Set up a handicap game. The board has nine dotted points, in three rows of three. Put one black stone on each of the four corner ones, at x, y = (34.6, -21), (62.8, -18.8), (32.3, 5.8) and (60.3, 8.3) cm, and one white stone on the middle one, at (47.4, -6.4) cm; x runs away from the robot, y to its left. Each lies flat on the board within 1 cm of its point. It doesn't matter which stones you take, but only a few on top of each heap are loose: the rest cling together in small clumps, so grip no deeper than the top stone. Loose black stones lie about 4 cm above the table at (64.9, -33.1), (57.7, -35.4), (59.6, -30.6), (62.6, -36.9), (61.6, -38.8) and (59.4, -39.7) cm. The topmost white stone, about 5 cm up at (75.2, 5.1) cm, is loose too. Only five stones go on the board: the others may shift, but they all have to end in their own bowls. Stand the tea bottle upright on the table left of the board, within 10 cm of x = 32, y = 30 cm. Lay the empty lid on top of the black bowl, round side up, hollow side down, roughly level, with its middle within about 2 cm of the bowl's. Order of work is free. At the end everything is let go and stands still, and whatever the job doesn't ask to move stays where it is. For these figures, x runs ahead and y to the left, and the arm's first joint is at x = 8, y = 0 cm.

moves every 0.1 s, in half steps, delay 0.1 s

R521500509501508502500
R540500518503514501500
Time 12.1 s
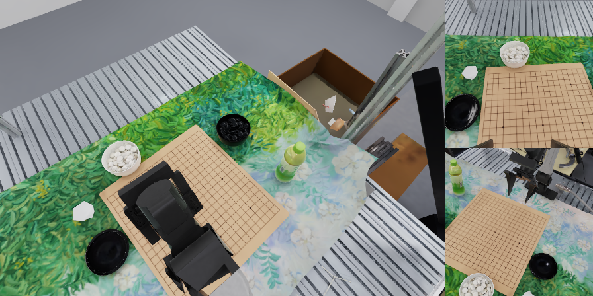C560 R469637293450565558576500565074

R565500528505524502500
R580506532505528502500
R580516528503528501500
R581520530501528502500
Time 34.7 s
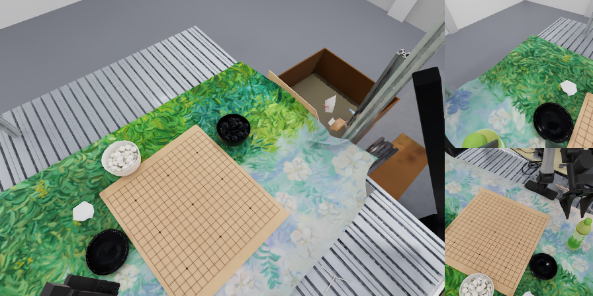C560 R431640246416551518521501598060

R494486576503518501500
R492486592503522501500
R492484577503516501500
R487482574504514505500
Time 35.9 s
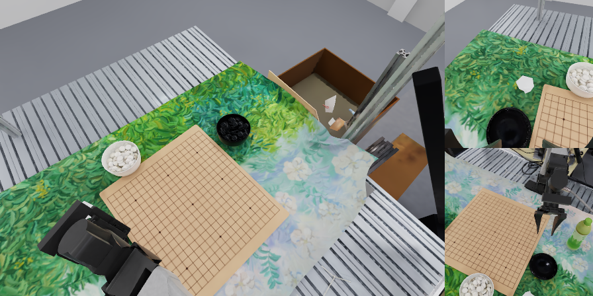C560 R428650280428557539548501588052

R462484578509508511494
R457488591510510513500
R466488581509508511500
R469490577509508511496
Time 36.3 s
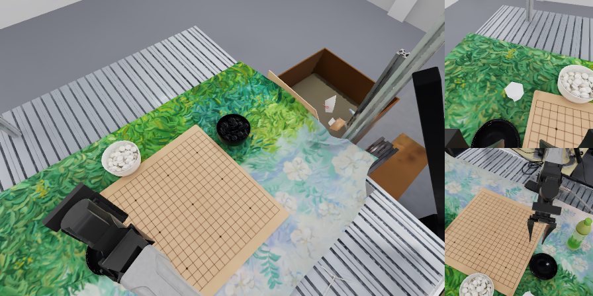C560 R424654290430557543552501585045

R466490581509508511500
R458490593512510513500
R466488581511508511500
R468492582509508511495
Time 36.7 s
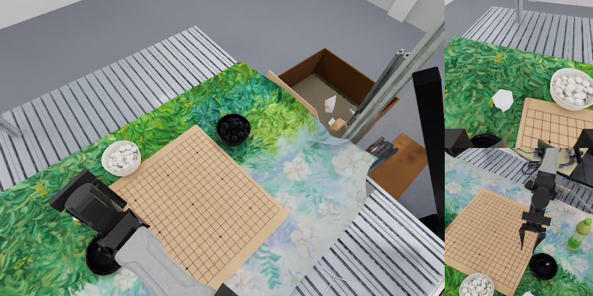C560 R420658301431556546556501583040

R468492586508510510495
R463494599511512511500
R471490583510510509500
R475496581508510510493
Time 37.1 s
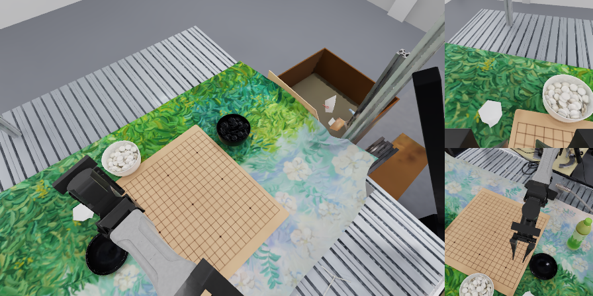C560 R415662311433555550560501580035

R474498584507510508493
R471502598508512510500
R479500582507512508500
R489508580507512506500
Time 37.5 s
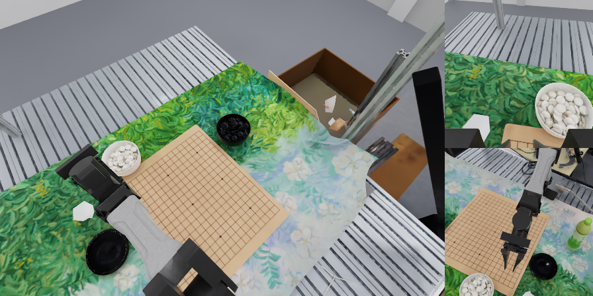C560 R411666322434554553563501578029

R491510584507514506500
R490504582507512508500
R498510581507514506500
R506510573507512506500
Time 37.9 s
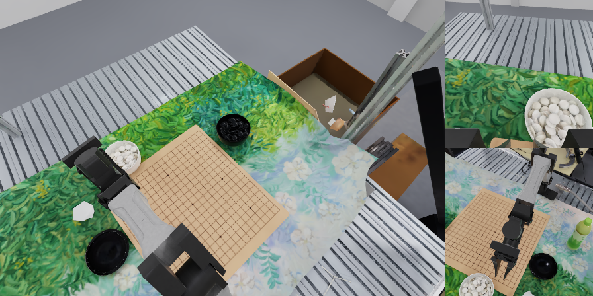C560 R409672331436553555566501575029

R502500559507510506500
R503498555507510506500
R501494551507510506500
R500490548507508508500
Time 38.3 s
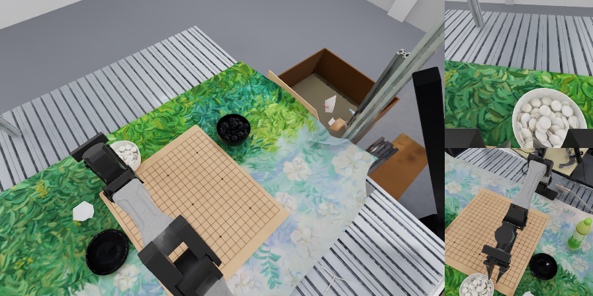C560 R410676337438554557568500573029

R504492546507508506500
R505494543507508506500
R503490540507508506500
R502490538507508506500
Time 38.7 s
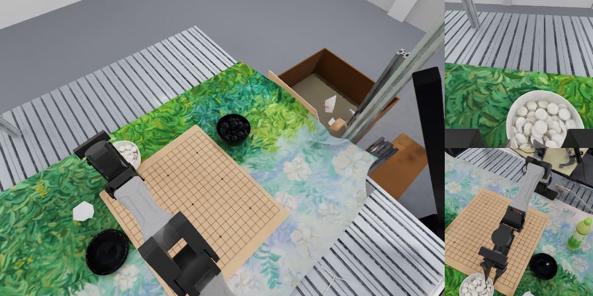C560 R410678340439553558569500572029

R503488540507508506500
R503486540507506506500
R505486539507508506500
R504486537507506506500
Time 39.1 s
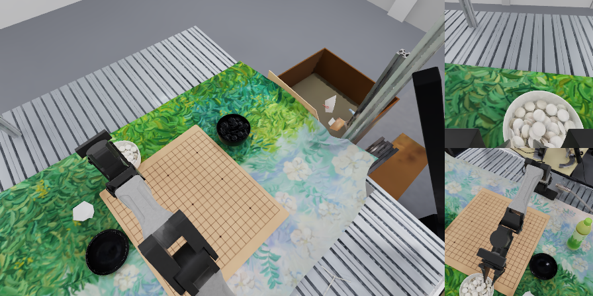C560 R410679341439553559570500572029

R503488535507506506500
R500486532507506506500
R502486532507506506500
R502484532507506506500
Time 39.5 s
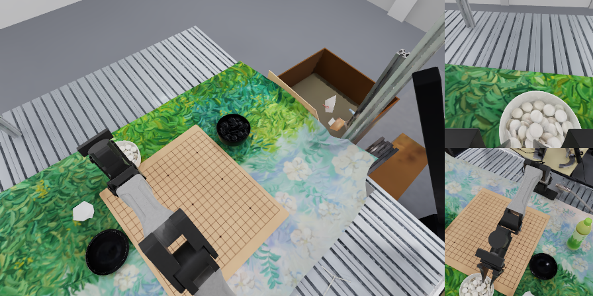C560 R410680342440553559570500571029

R502484532507506506500
R502482532507506506500
R503482529507506506500
R503482529507506506500
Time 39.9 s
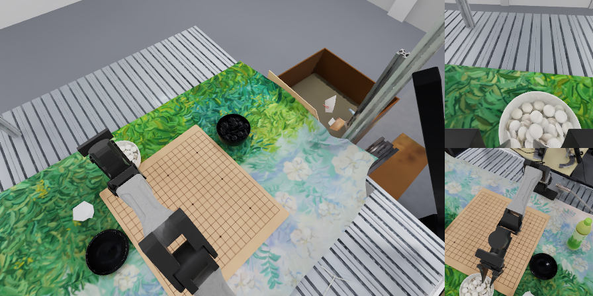C560 R410680342439553559570500571029

R503482529507506506500
R504486526504506505500
R502490516
R500496506
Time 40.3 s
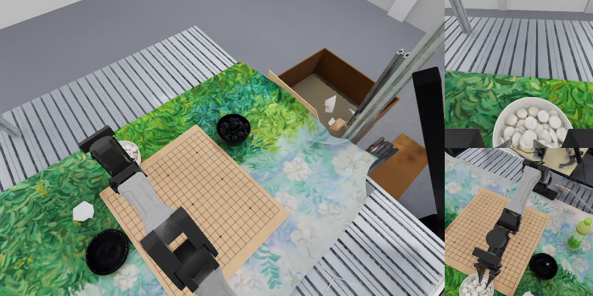C560 R411678346440550562572500570029

hold
R496504495
R498504494
R498502494
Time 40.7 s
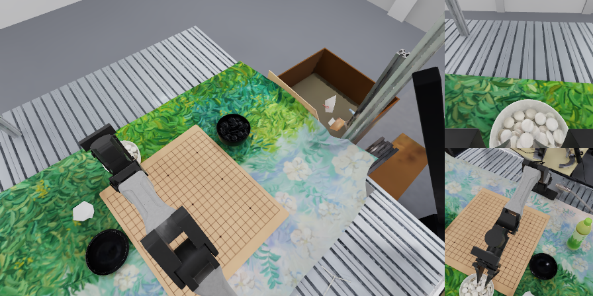C560 R411678347440550563572500569029

R498500496
hold
R498504501
R498508505
R497514510
R498518512
R499518507
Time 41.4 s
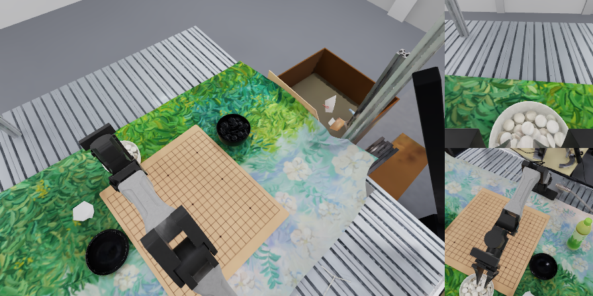C560 R410678348440549563572500569029

R501516508
R502514510
R502510510
R504510509
